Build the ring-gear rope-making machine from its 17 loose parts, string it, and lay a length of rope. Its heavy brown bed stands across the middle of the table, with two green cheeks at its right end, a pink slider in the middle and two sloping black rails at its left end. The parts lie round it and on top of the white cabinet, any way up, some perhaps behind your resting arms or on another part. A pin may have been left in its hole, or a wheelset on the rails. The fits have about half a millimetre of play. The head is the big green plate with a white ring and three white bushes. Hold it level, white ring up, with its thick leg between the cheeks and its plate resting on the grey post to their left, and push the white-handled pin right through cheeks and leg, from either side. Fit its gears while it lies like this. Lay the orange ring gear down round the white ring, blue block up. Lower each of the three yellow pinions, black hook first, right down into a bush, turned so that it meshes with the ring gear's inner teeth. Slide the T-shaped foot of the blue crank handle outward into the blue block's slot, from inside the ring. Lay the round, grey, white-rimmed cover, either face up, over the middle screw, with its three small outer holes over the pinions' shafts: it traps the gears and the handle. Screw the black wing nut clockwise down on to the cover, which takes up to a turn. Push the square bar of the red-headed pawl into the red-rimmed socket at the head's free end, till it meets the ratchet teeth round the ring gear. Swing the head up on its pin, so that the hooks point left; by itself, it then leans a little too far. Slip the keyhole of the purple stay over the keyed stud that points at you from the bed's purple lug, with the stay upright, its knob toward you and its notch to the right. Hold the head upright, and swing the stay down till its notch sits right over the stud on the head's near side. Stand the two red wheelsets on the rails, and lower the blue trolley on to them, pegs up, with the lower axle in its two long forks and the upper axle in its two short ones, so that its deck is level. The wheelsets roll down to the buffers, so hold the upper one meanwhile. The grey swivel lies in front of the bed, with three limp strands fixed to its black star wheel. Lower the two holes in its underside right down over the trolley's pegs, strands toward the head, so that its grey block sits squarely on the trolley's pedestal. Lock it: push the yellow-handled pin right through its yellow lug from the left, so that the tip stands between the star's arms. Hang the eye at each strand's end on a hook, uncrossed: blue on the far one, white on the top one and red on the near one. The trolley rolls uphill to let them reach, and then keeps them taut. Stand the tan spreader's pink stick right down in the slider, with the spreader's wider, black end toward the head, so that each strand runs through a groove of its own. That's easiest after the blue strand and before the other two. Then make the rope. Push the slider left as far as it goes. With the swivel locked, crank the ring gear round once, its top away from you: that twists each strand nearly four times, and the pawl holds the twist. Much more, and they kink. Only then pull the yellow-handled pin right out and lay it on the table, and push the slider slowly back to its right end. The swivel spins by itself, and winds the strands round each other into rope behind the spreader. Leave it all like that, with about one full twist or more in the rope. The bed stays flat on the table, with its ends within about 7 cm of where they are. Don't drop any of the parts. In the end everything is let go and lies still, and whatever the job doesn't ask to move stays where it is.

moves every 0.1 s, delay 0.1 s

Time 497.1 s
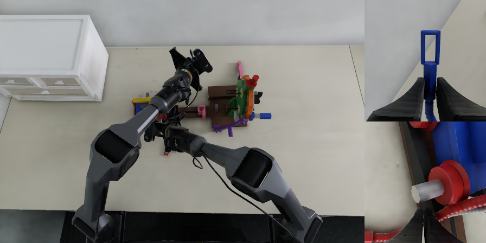C569 R476741341478583552518451585000 L497709389515558580556562445011

R501490508
R503493508
R505494509
R504495508
R506497507
